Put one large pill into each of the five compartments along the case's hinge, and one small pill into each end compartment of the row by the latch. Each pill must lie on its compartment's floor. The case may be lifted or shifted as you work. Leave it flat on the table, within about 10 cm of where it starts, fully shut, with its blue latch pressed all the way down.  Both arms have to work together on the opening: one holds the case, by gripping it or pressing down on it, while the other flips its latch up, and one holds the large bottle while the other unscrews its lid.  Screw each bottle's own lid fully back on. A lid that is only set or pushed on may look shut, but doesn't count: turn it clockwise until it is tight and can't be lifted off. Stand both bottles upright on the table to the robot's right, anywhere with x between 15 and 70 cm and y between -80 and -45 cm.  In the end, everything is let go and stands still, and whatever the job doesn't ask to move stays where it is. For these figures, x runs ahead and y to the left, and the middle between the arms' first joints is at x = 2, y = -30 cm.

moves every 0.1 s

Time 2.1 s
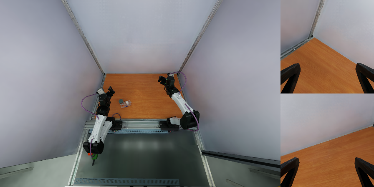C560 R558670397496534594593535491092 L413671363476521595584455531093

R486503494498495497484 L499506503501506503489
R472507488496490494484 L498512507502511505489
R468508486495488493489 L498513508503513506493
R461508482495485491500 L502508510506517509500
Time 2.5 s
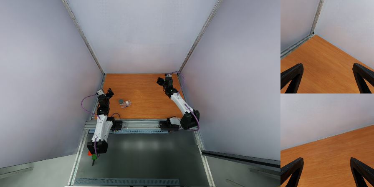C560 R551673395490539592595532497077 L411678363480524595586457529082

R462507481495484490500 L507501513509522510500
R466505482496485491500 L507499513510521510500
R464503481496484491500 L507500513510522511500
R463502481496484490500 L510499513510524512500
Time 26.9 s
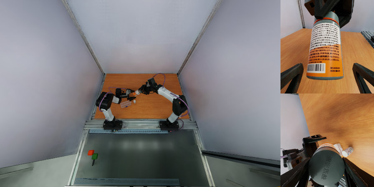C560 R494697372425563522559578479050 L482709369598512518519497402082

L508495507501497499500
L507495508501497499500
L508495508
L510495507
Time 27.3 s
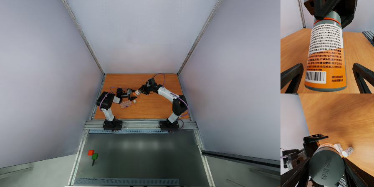C560 R494697372425563522559578479050 L484709370597512519520497402082

L509495506
L506495506
L503494505
L501494505
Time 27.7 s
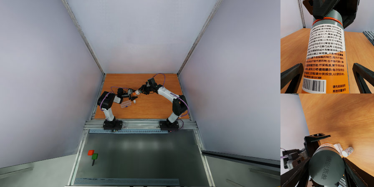C560 R494697372425563522559578479050 L486709370597512520520497402082

L501494504
L501494504
L501494504
L501494504
L501494504
L501494503
L501494503
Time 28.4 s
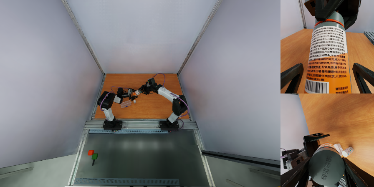C560 R494697372425563522559578479050 L486709371597512521521497402082

L501496502
L501497501
L501497501
L500498500
L500498501
L500498501
hold
L500498501
L500498500
hold
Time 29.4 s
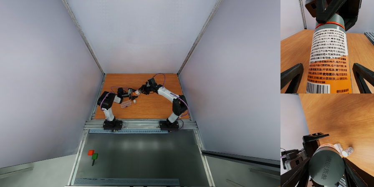C560 R494697372425563522559578479050 L486708371597511521521498402082

hold
hold
L500499500500500500460
L500499500500500500460
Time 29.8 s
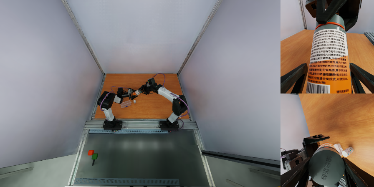C560 R494697372425563522559578479050 L486708371597511521521498402061

L500499500500500500460
L500500500500500500460
L500500500500500500460
L500499501500500500460
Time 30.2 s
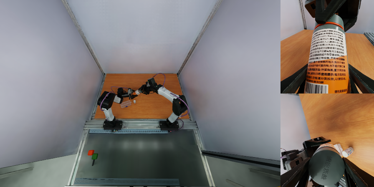C560 R494697372425562522559578479050 L486708371597511521521497402053

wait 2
L500499500
L500500500
R499501499506495502490
R499500499513490503490
R499500499520486504490
R498499500524483504490
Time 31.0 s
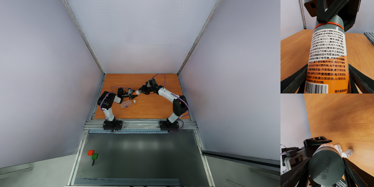C560 R494698372422558523558581490050 L487708371597511521521497402053

R497498500526481505490
R496498501528480505490
R496497500528480505490 L500498500
R496497500529480505490 L500498500
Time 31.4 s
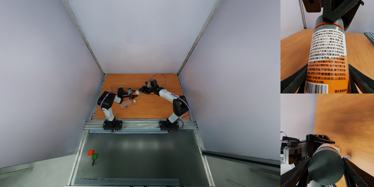C560 R495698372416549522553583517050 L487708371597511521521497402053

R496497500529480505490 L500498500
R496497499528479505490 L500498500
R496497500528479505490
R496499500528479505490
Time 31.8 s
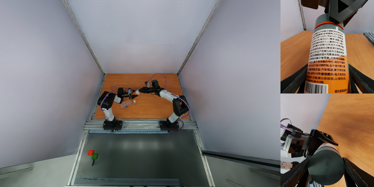C560 R495696371410541518544577545050 L487707371597510520520499402053

R495502500528479505490 L499502500
R495503500528479506490 L499503499
R495503500528479506490 L499503499
R495503499528479506490 L499503499
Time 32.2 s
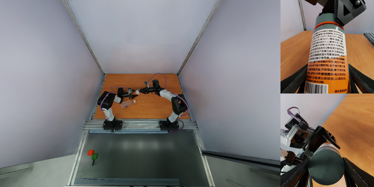C560 R495696371406533511531565569050 L487707371597510520521498402053

R495503499528480506490 L499503499
R495503499528480506490 L499503499
R495502499527480506490 L499503499
R495501499527479506490 L499502499
